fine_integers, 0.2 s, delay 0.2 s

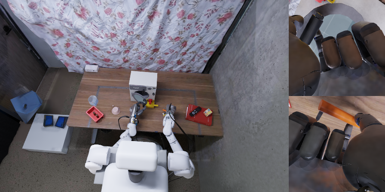R 513 -223 65, 9 -14 -99, -87 47 -14, 10, tips -57 -152 228, -59 -172 227, -25 -141 141, -5 -144 132, 11 -151 128. L 529 -7 133, 55 -76 -34, 81 59 0, 13, tips -66 152 213, -68 177 217, -35 149 126, -21 153 116, -2 162 108. Camera -126 -21 1383, 52 2 -86, 7 -100 2
51252,-22315,6457,-15932,26902,-2543,1003,-5663,-15188,22829,-5872,-17201,22703,-2471,-14145,14111,-513,-14351,13152,1077,-15131,12819,52941,-707,13322,8946,17547,-6230,1318,-6615,15214,21304,-6766,17737,21734,-3482,14918,12556,-2145,15346,11625,-248,16218,10835

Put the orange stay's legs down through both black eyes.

51601,-19975,9032,-21596,23717,-7808,368,-5663,-15188,22829,-5870,-17196,22701,-2472,-14146,14110,-513,-14352,13152,1076,-15132,12818,52945,-704,13334,8957,17548,-6226,1213,-6626,15204,21309,-6780,17767,21745,-3486,14924,12543,-2147,15348,11621,-249,16218,10835
